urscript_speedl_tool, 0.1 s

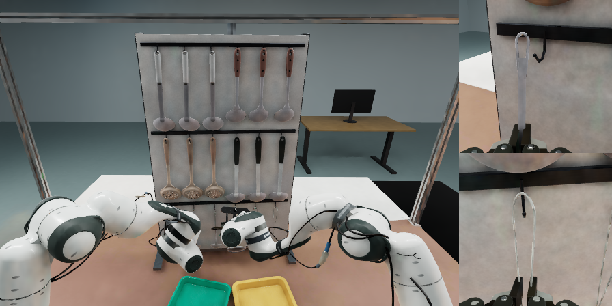R 30 806 1029, 6 49 87, 100 1 -8, 11. L -268 810 999, -41 25 87, 90 0 43, 6. Camera 1057, 0 38 92, 100 0 0

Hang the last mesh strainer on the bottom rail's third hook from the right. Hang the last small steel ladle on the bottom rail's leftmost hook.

speedl(in_tool([-0.001, -0.006, -0.012, 0.00, 0.00, 0.00]), a=5) # right
rq_move(254) # right
speedl(in_tool([0.000, 0.000, 0.000, 0.00, 0.00, 0.00]), a=5) # left
rq_move(255) # left
